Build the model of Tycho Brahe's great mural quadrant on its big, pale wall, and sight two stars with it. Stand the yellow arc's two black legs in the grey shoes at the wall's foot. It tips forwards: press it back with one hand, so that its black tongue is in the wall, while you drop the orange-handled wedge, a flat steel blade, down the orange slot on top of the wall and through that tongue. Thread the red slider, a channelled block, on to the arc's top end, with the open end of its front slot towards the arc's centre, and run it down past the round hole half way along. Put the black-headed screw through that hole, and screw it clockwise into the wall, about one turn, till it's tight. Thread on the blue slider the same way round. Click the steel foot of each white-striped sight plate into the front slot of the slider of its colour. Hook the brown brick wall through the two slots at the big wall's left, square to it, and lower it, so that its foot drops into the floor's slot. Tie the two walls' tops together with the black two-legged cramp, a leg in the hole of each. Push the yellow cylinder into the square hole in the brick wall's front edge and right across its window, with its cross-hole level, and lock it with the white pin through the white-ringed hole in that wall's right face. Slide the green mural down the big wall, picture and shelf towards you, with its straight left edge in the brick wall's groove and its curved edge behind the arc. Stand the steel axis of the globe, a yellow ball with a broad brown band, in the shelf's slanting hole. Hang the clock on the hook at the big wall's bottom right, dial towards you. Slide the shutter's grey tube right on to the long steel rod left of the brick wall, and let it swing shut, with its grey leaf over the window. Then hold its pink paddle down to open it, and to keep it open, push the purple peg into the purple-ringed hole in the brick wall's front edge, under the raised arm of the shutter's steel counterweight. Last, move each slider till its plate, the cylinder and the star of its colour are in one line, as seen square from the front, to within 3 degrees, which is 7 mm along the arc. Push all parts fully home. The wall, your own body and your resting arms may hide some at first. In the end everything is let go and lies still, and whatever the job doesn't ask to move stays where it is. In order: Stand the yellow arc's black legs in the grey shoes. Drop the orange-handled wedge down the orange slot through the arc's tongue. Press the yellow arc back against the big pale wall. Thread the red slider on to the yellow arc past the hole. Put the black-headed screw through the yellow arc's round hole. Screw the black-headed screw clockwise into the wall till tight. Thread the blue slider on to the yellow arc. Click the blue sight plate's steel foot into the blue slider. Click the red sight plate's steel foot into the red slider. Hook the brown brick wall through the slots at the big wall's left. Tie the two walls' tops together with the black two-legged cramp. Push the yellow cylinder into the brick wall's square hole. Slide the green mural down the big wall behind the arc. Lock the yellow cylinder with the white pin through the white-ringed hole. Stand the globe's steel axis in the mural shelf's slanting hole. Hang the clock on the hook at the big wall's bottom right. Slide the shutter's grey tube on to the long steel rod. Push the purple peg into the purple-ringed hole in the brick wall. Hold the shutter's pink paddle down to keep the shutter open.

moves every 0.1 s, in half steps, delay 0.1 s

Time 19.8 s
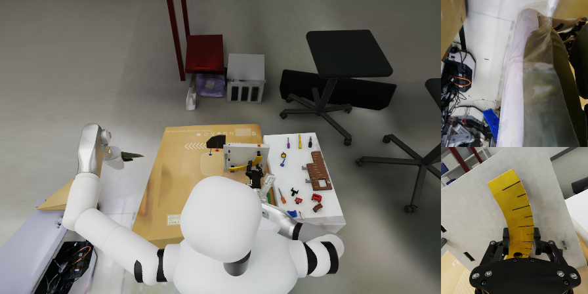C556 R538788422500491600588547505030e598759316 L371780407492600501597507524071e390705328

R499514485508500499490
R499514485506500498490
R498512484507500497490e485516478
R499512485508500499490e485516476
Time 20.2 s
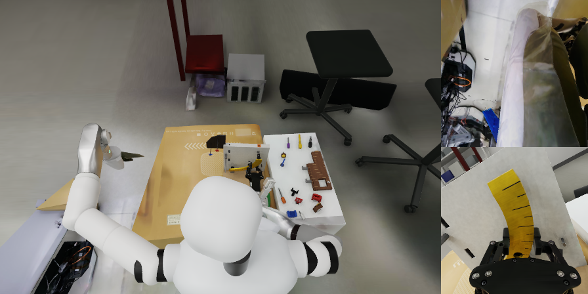C556 R538789420499484599589545508030e596761315 L371780407492600501597507524071e390705328

R502514489
R500508494
R500506496
R500506496
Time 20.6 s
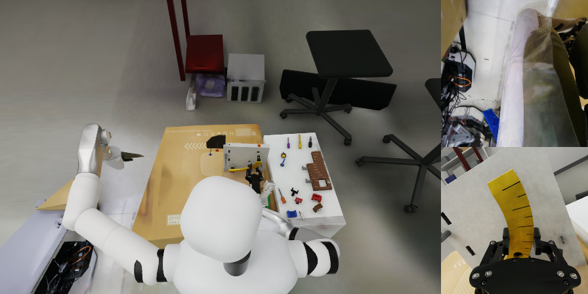C556 R538789419500482598589545509030e594762313 L371780407492600501597507524071e390705328

R500506496
R500506496
R500506496
R499506498
R499504498
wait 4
R500500500
hold
R500498500500500500515
R500498500500500500515
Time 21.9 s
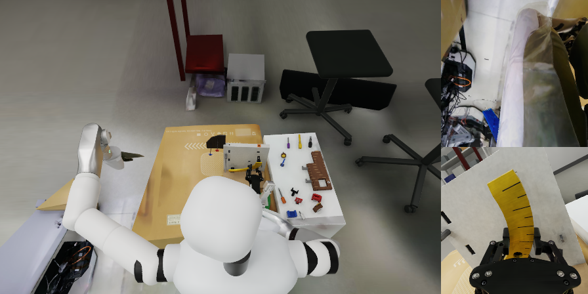C556 R538790418500483598589545508031e594762313 L371780407492600501597507524071e390705328

R500498500500500500512
hold
hold
hold
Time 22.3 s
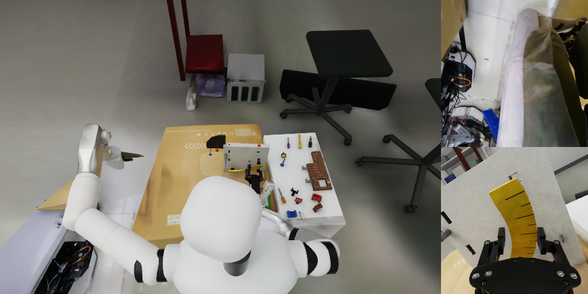C556 R538790418500483598589545508043e595763312 L371780407492600501597507524071e390705328

hold
R501504480
R500506461
R500510461e507506461
R501508470497498499500e508506463
R509506478490498497500
